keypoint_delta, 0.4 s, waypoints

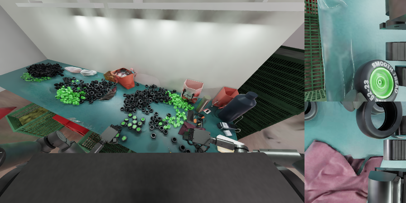R 317 726 217, 1 100 1, 61 1 -79, 37, tips -58 -65 137, -71 -120 138, -38 -116 123, -6 -90 64. L -329 817 298, 0 100 0, -1 0 100, 37, tips -56 84 127, -65 136 125, -34 141 123, -11 105 32. Base. Camera 847, 0 75 66, 100 0 0

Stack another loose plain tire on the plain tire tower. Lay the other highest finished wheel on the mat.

R423494495477481543440504536t500500500i500500500m500500500r500500500 L500500500500500496500500504i500500500r500500500 B500500500
